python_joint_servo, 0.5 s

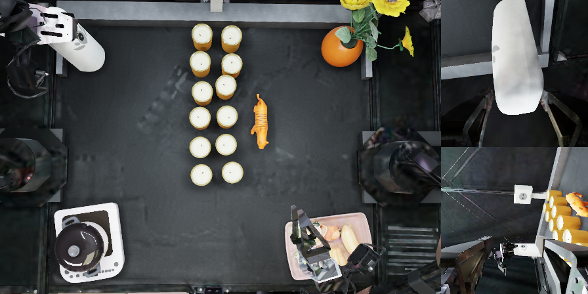R joints 51 19 21 -67 115 -136, -92 -161 226, 95 30 0, 2 -5 -100, 55. L joints 57 -19 30 8 62 153, 281 324 200, 32 -5 -94, 12 99 -1, 51. Camera -9 6 856, 7 -3 -100, 0 -100 3
right.servo_j([0.891, 0.325, 0.366, -1.178, 2.007, -2.377])
right.gripper.move(0.055)
left.servo_j([0.998, -0.334, 0.524, 0.148, 1.074, 2.666])
left.gripper.move(0.051)

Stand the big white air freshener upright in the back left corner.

left.servo_j([1.033, -0.286, 0.542, 0.153, 0.997, 2.674])
left.gripper.move(0.010)
